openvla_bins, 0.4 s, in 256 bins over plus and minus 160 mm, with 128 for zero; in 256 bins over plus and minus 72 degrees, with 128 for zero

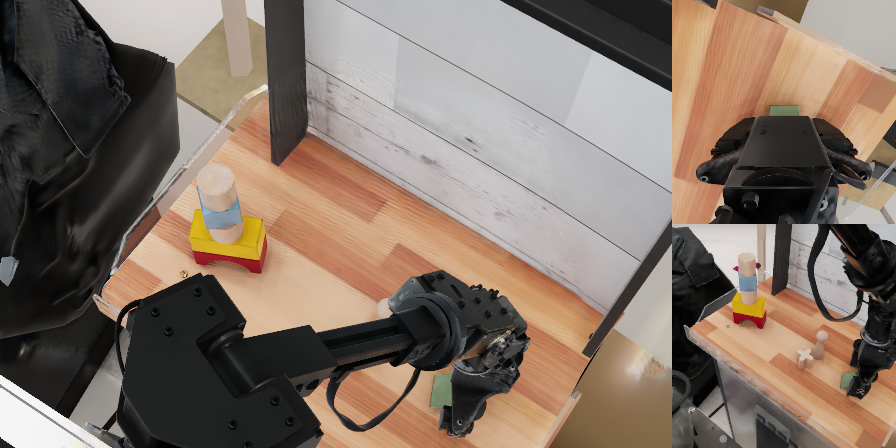R 103 136 868, 1 43 90, -18 89 -42, 55. Camera 869, 0 -43 -90

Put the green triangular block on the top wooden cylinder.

128 130 133 128 129 128 189
